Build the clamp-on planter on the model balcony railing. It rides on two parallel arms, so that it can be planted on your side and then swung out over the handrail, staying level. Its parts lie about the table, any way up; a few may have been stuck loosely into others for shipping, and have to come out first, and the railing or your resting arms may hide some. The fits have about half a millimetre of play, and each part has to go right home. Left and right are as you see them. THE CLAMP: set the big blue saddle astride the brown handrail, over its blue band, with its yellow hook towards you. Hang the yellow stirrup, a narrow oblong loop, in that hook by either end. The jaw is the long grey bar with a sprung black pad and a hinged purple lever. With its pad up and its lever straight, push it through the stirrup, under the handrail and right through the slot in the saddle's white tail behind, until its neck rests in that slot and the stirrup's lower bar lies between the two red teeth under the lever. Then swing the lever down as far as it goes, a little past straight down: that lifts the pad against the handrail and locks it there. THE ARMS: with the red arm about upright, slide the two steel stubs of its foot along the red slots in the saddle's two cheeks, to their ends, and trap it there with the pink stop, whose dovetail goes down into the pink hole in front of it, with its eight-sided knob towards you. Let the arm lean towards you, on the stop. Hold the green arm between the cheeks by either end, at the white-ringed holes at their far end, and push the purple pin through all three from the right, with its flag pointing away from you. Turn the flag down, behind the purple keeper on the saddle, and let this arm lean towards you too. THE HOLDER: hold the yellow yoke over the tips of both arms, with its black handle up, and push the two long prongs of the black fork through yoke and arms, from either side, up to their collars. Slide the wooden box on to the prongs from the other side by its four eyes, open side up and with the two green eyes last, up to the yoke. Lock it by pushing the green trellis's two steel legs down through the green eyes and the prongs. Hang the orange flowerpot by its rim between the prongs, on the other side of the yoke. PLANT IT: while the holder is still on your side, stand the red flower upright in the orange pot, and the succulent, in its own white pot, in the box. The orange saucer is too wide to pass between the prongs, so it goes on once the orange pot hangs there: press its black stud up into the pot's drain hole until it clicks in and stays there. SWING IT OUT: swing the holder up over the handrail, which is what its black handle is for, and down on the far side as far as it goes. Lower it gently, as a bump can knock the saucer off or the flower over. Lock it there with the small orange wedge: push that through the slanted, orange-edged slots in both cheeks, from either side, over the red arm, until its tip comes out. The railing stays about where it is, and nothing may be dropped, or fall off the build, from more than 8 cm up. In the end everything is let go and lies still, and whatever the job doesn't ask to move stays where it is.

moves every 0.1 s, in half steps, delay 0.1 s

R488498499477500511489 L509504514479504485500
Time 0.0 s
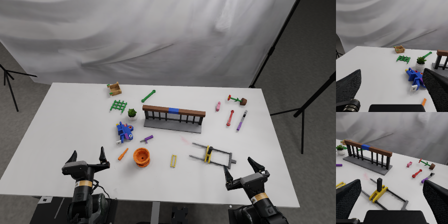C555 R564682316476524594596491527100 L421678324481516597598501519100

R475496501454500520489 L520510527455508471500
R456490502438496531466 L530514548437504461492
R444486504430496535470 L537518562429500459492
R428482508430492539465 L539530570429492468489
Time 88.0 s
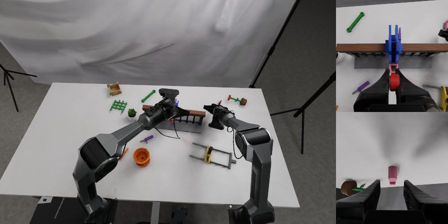C555 R575721406524571566406498535038 L503676370506584554599500489009

R507534524 L506494526511502498492
R507530524 L506496526509502498492
R507520522 L506494526509502498492
R510514521 L506494526511504498492
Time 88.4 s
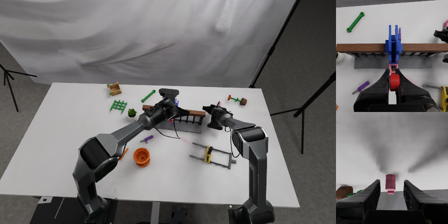C555 R575726409525571566406499535038 L503676370506584554599500489009

R508510518 L506496526509504498492
R509510516 L506496526509502498492
R507510516 L506496526509502496492
R507510516 L506494526509502496492
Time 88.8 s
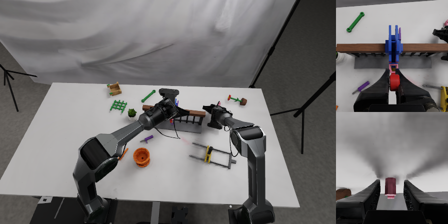C555 R576729411525570566407499536038 L503676370506584554599500489009

R505510513 L506494526511502498492
R505510507500496502468 L506496526511502498492
R504508501500498502468 L506496526509502498492
R504508499498498502483 L507494524509502496492
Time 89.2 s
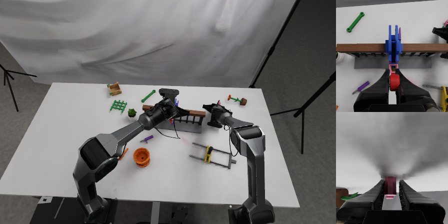C555 R576729413525570567407499535021 L503676370506584554599500489009

R506510499498498502490 L507496524509502498492
R507508497498498502490 L506496526509502498492
R505508497500500502490 L506494526509502498492
R505508497 L506494526509502498492
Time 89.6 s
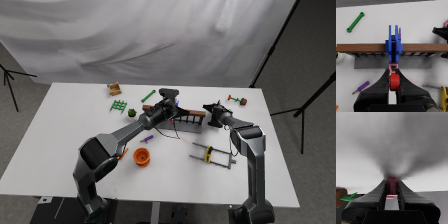C555 R577729414524570568406499534017 L503676370506584554599500489009

R503508497 L507496524509504498492
R501508496 L507496524511502498492
R501506496 L506494526511502496492
R501506496 L507496524509502496492
